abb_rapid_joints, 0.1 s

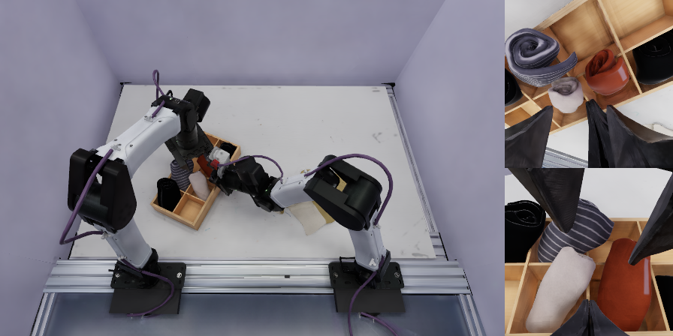R joints 55 118 56 44 -9 -4, 281 143 62, 40 86 -32, 90 -43 0, 3. L joints -21 102 83 -63 -11 -56, 314 185 116, 17 14 -98, 57 -82 -1, 58. Camera -99 12 860, 46 0 -89, 0 -100 0
T_ROB_R: MoveAbsJ [54.6,118.4,55.9,43.9,-9.3,-4.3], vmax, fine, tool0;
T_ROB_R: g_MoveTo 3.4;
T_ROB_L: MoveAbsJ [-20.5,101.7,82.7,-63.5,-11.5,-55.5], vmax, fine, tool0;
T_ROB_L: g_MoveTo 58.3;

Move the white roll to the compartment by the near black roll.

T_ROB_R: g_MoveTo 0.0;
T_ROB_L: MoveAbsJ [-19.9,99.8,80.2,-63.2,-9.7,-51.5], vmax, fine, tool0;
T_ROB_L: g_MoveTo 59.0;
